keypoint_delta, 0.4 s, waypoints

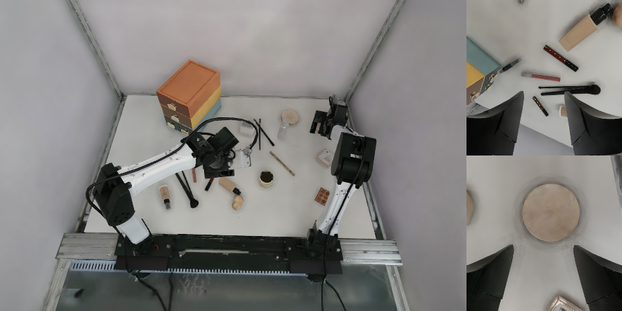R 429 950 713, 17 68 72, 97 2 -24, 85. L -63 824 459, 19 91 37, 10 36 -93, 59. Camera 989, 1 86 52, 100 -1 0

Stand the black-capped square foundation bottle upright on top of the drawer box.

R507492505505494507504492505 L539521512453503461513527453
